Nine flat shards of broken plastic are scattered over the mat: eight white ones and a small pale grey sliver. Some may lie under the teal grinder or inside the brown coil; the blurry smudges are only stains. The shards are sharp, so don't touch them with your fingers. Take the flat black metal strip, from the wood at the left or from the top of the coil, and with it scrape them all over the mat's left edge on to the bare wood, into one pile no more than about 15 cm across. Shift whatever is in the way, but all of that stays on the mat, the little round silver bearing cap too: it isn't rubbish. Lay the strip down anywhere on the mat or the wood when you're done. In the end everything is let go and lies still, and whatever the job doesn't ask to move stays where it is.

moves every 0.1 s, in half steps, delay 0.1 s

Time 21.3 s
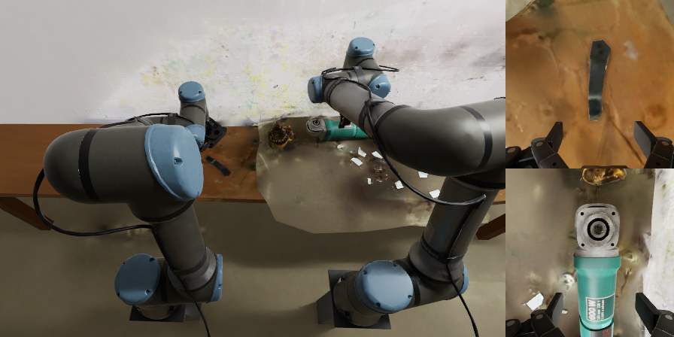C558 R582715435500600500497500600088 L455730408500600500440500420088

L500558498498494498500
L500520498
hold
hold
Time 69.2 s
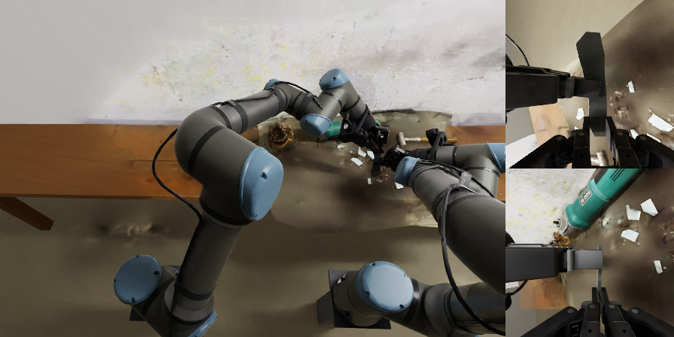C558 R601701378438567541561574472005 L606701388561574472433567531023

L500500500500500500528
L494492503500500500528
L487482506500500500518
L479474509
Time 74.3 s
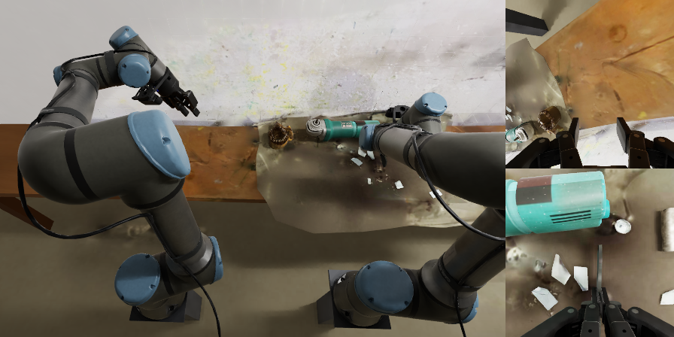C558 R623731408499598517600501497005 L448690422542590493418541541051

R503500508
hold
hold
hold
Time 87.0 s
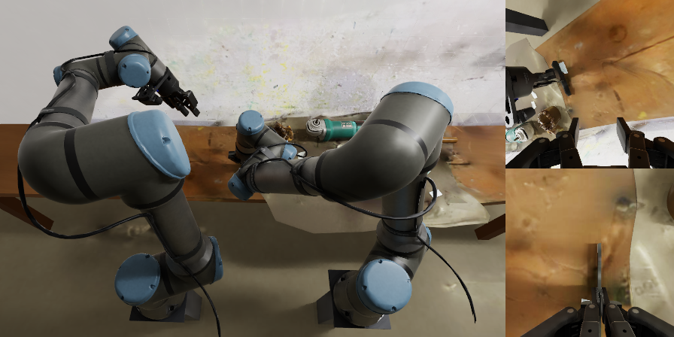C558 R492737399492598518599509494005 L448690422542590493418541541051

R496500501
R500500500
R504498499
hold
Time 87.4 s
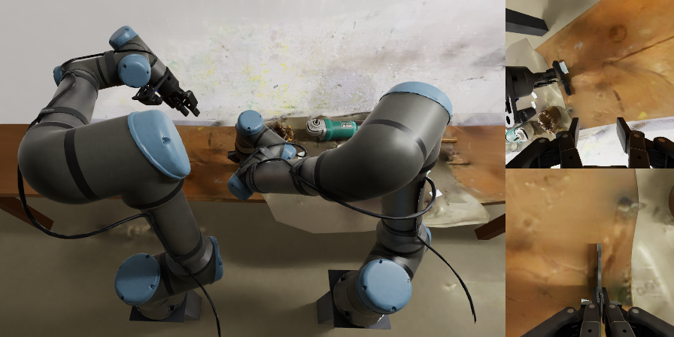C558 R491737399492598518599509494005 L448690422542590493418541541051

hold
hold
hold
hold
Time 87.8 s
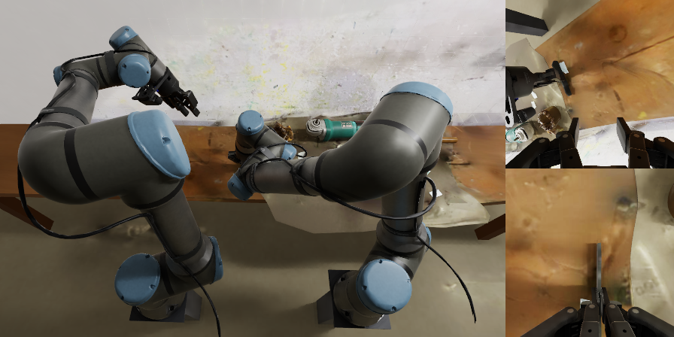C558 R492737399492598518599509495005 L448690422542590493418541541051

hold
R500500500500502500490
hold
R500490500
R500478500
R498466500
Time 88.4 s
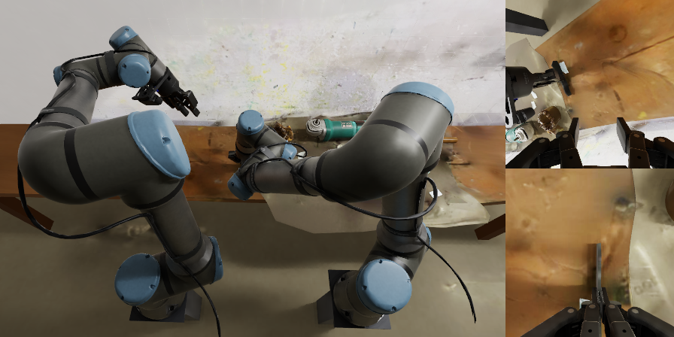C558 R492736399493598518599509494005 L448690422542590493418541541051

R496464503
R496476503
R496488503
R498496502
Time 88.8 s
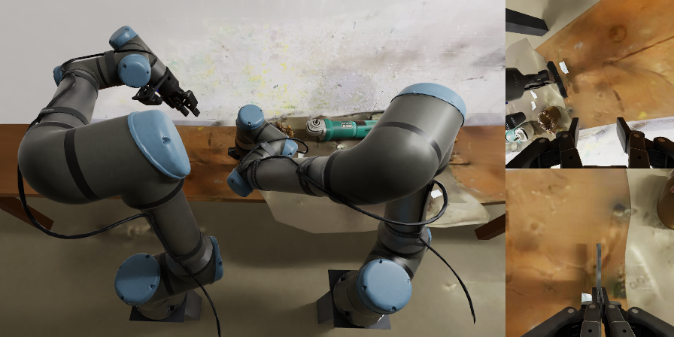C558 R492732399493598518599509494005 L448690422542590493418541541051

R498498502
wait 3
R507496503500498500496
R527490506500494498496
R560478511502488498496
R593470511501482496496
R621462511501478496496
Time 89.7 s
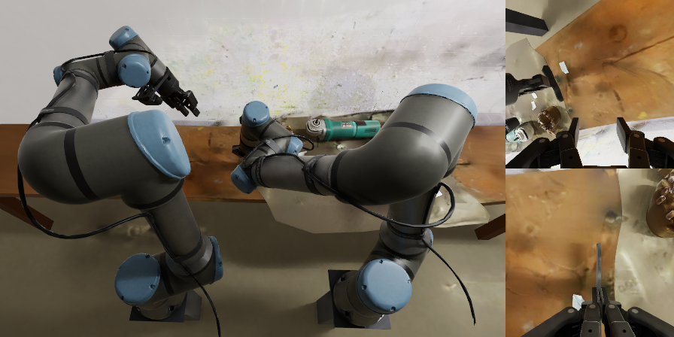C558 R498729400493598518600508498005 L448690422542590493418541541051

R639458506499474494496
R652456500499472494496
R659456491499470494496
R657460481501470494496
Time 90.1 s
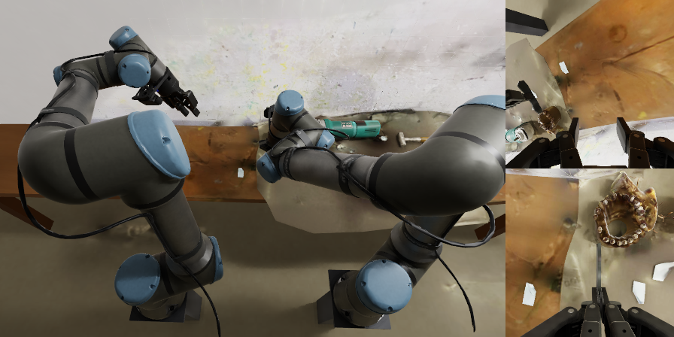C558 R523721402493598517599504515005 L448690422542590493418541541051

R651464472501470496496
R638470466501472496496
R622476462499476496496
R600482464499480496496
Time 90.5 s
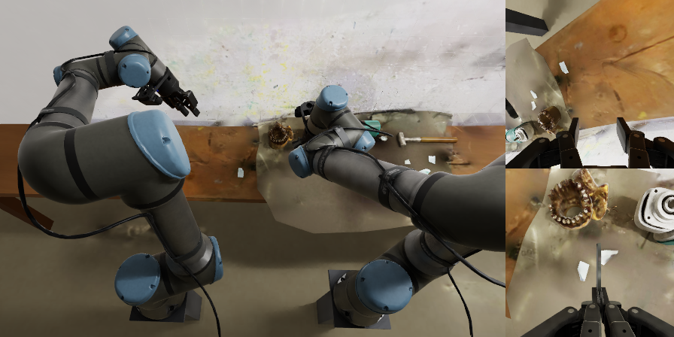C558 R549715397493598517595501532005 L448690422542590493418541541051

R574488468500484498496
R545494479500490500496
R520498489
R505502495
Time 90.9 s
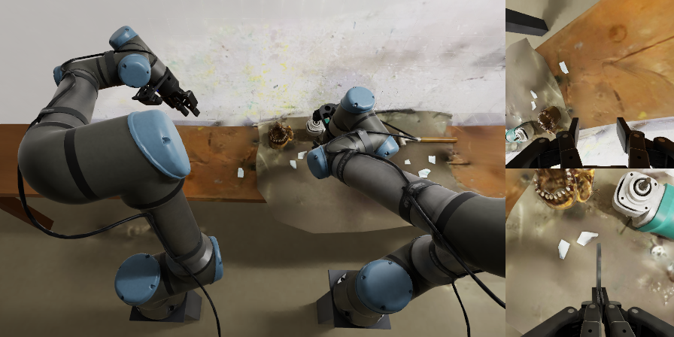C558 R562712393492598516591500541005 L448690422542590493418541541051

hold
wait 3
R498512511
R492544538
R489586569
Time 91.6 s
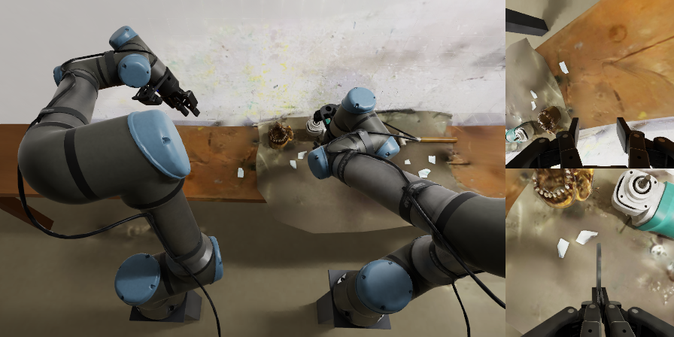C558 R562714393492598516591500541005 L448690422542590493418541541051

R490616587
R493620580
R496592553
R500546524
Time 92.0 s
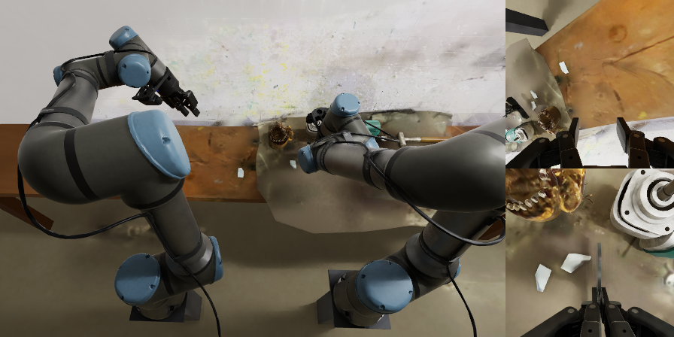C558 R560732407493598516591500541005 L448690422542590493418541541051

R501512508
hold
hold
hold
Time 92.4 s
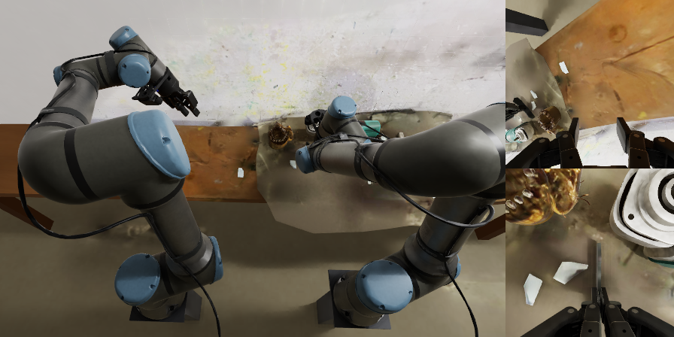C558 R560736409492598516591500541005 L448690422542590493418541541051

hold
R500502500500500498514
hold
R500504500
R498504502500500500491
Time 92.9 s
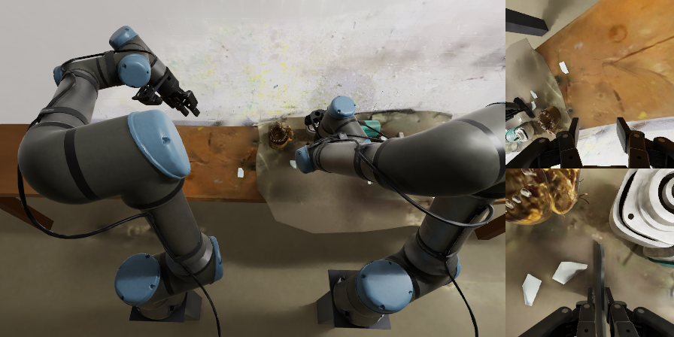C558 R560736409493599516591500541017 L448690422542590493418541541051

R486504498500502502487
R477502494499504504488
R468500487499506504500
R469500485498506502500
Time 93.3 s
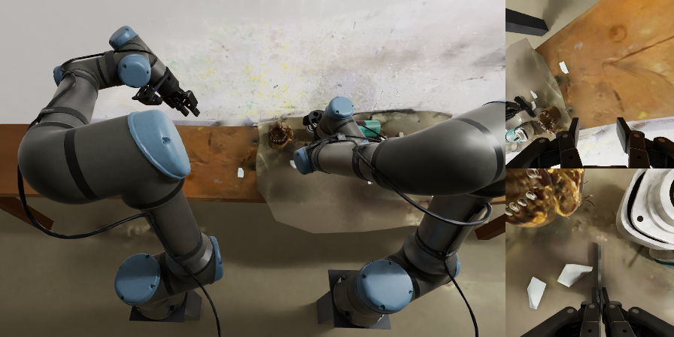C558 R558737408492598516592501539006 L448690422542590493418541541051

R467500485498506502500
R468500487500506502500
R468498487499506504495
R471498486500506502514
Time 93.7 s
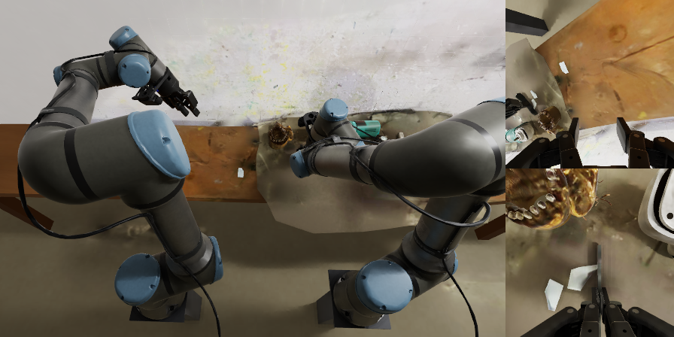C558 R551737406491598515594503535006 L448690422542590493418541541051

R472498488499506504500
R470500489500506502500
R468500489499506504491
R468500489498506502486
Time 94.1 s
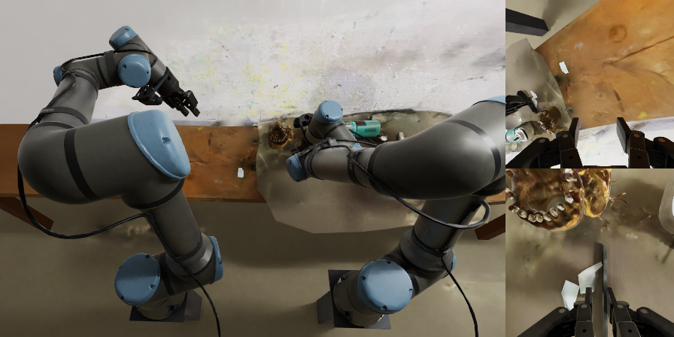C558 R547737404490598515595505532019 L448690422542590493418541541051

R468498489499508504486
R466498489500508502500
R466498489501508504500
R470500491
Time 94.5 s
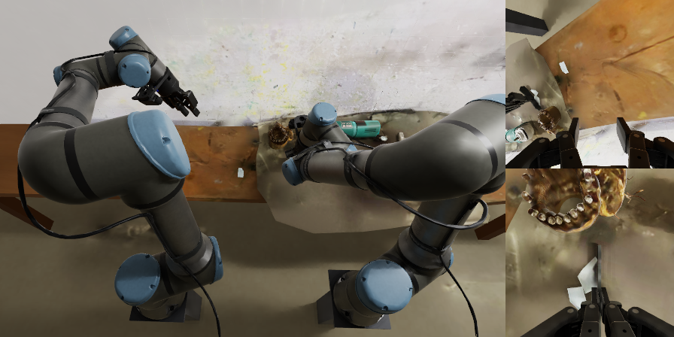C558 R541737402488598515596507527005 L448690422542590493418541541051

R472500490498506502500
R470500491500506500495
R468500491500508500514
R467500493500506500500
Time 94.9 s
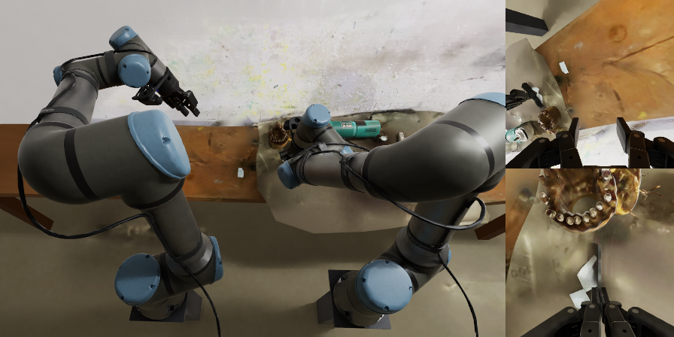C558 R536737401488598515597508524005 L448690422542590493418541541051

R466500491500506500500
R466500491500506500490
R466500491500508500486
R470500493500508500487
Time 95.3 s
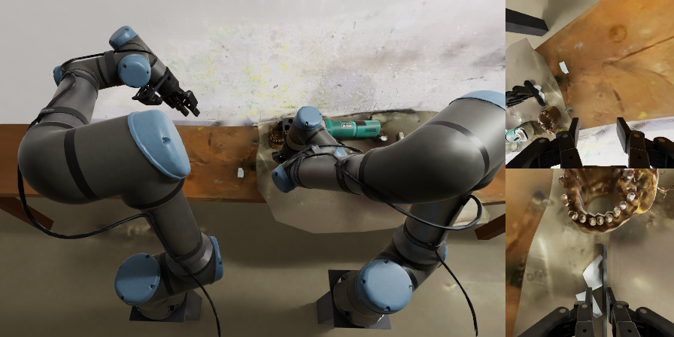C558 R530737399488598515598509520012 L448690422542590493418541541051

R469500495500508500500
R469500495500506500500
R465500495500506500500
R467500495500506500495
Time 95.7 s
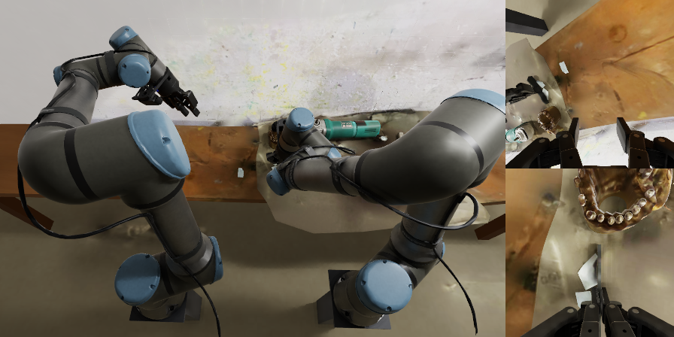C558 R524737398489598516599509515005 L448690422542590493418541541051

R465500495500508500514
R467502495500508500500
R465502495500508500500
R469500495500506500491
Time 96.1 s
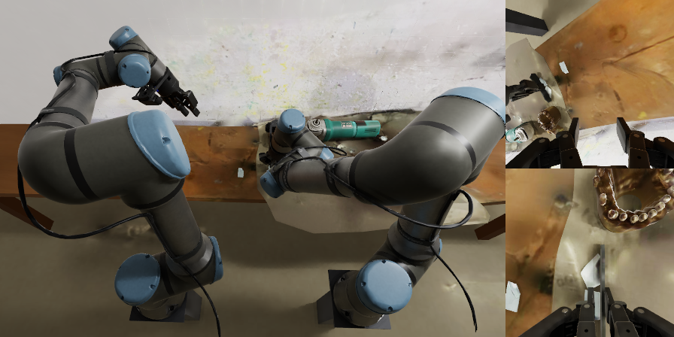C558 R518737398489598516599509510017 L448690422542590493418541541051

R467500497500506500486
R469500497500506498486
R467502499500506498500
R467500497502506500500
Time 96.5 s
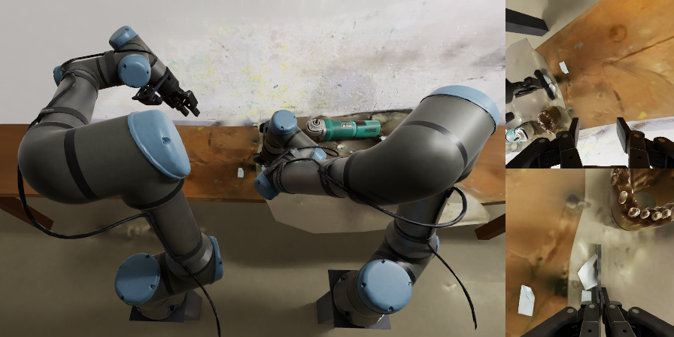C558 R513737397490598516599509506005 L448690422542590493418541541051

R465500497502506500500
R465500497500508500500
R465500499500508500495
R469500499500506500514
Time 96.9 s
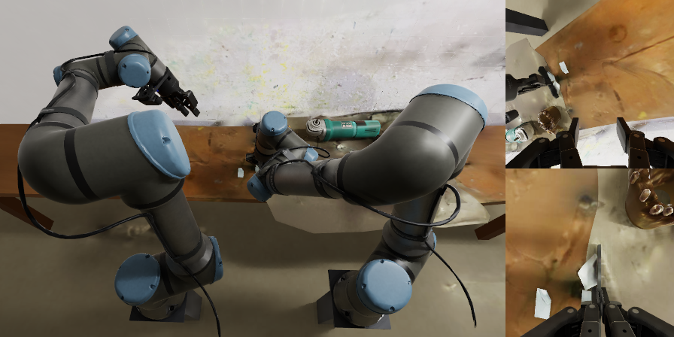C558 R506737397491598517600509501005 L448690422542590493418541541051

R469500499500506500500
R472502500
R474502500500506500490
R478502500500504500486
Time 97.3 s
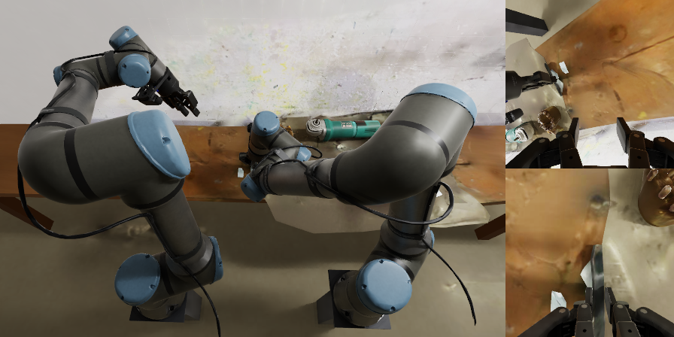C558 R501737397491598517600509498019 L448690422542590493418541541051

R480500499500504500487
R481498497500504498491
R475500498500504498492
R500500500500500500494
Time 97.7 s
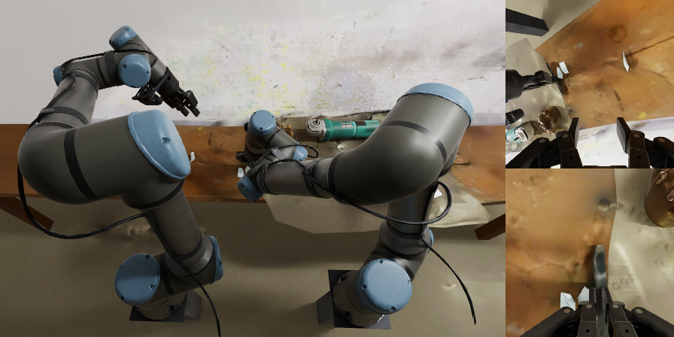C558 R499735397491598518599510497010 L448690422542590493418541541051

R500500500
R514500498
R516500497
R514498498
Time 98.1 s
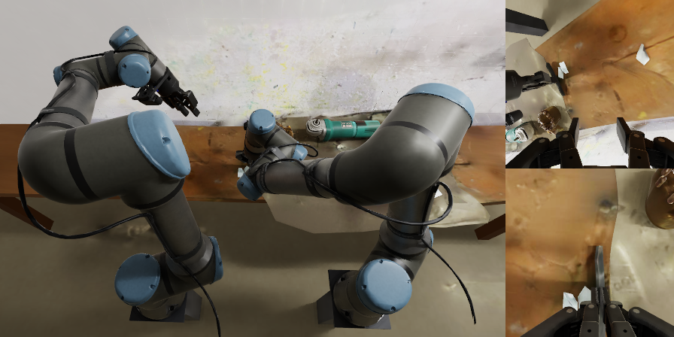C558 R499735398491598518599510497007 L448690422542590493418541541051

hold
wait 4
R502500500499502494500
R504500499500502490500
R504498499500500486500
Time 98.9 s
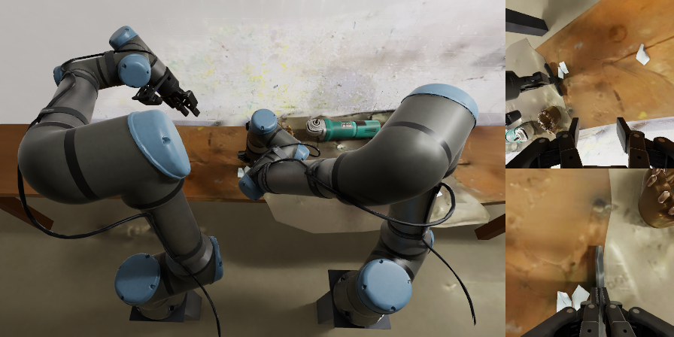C558 R501735397493598517600508496006 L448690422542590493418541541051

R504500499500500486500
R502498502500500490500
hold
hold
